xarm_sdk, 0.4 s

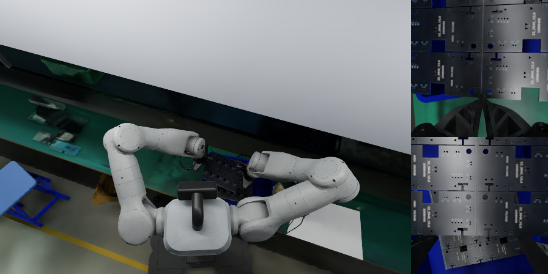R 250 -229 184, 8 18 -98, 90 -44 0, 82. L 342 -43 184, 5 -25 -97, -90 41 -15, 5. Camera -125 -15 1321, 48 -2 -88, -3 -100 1
right.set_servo_cartesian([250.3, -229.3, 184.4, -179.8, -11.2, 63.6])
right.set_gripper_position(850)
left.set_servo_cartesian([342.1, -42.7, 183.9, -171.4, -11.7, -116.1])
left.set_gripper_position(47)

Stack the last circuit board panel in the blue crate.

right.set_servo_cartesian([243.6, -242.0, 179.7, -180.1, -13.2, 64.2])
left.set_servo_cartesian([322.0, -74.8, 177.8, -171.6, -13.1, -116.9])
left.set_gripper_position(35)
